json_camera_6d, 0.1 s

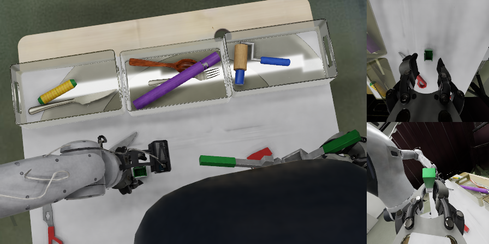R 253 53 781, -96 -13 -26, -7 -78 62, 17. L -111 116 1045, 31 10 95, 15 98 -16, 45. Camera 1117, 0 -16 -99
{"right": {"position": [0.253, 0.053, 0.781], "rotation": [0.281, -0.615, -0.737, -0.067, -0.779, 0.624], "gripper": 0.017}, "left": {"position": [-0.111, 0.116, 1.045], "rotation": [0.940, -0.193, -0.283, 0.153, 0.976, -0.156], "gripper": 0.045}}

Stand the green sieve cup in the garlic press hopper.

{"right": {"position": [0.253, 0.053, 0.781], "rotation": [0.281, -0.615, -0.736, -0.068, -0.778, 0.624], "gripper": 0.000}, "left": {"position": [-0.109, 0.119, 1.057], "rotation": [0.939, -0.193, -0.283, 0.154, 0.976, -0.155], "gripper": 0.046}}
